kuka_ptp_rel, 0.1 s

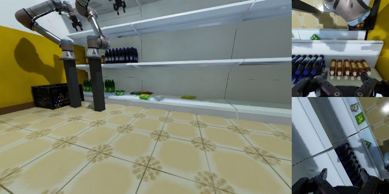R joints -10 -118 88 -45 -55 -169, 250 -435 52, 61 11 -79, -73 46 -50, 87. L joints 50 -146 113 -78 -72 -36, 262 271 -36, 47 1 -88, 0 100 1, 88. Camera -991 -1208 -608, 91 35 -23, 36 -93 0

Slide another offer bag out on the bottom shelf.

R: PTP_REL {A1 -0.13, A2 0.19, A3 0.04, A4 -0.31, A5 -0.06, A6 0.47}
R: GRIP(87.6)
L: GRIP(87.6)
